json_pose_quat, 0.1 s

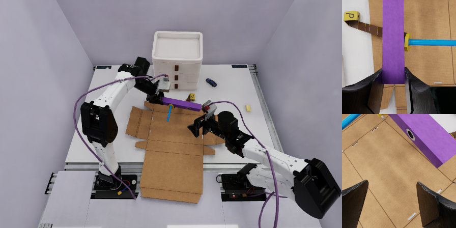R 257 -80 132, 65 68 -34, 67 -72 -17, 75. L 364 76 171, -8 -76 -64, -98 18 -9, 30. Camera -117 27 853, 51 1 -86, 0 -100 -2
{"right": {"position": [0.257, -0.080, 0.132], "rotation": [0.274, -0.779, -0.251, -0.505], "gripper": 0.075}, "left": {"position": [0.364, 0.076, 0.171], "rotation": [0.297, 0.566, -0.708, 0.300], "gripper": 0.030}}

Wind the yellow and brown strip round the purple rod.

{"right": {"position": [0.266, -0.068, 0.172], "rotation": [0.276, -0.618, -0.418, -0.606], "gripper": 0.076}, "left": {"position": [0.397, 0.082, 0.257], "rotation": [0.255, 0.560, -0.691, 0.379], "gripper": 0.000}}
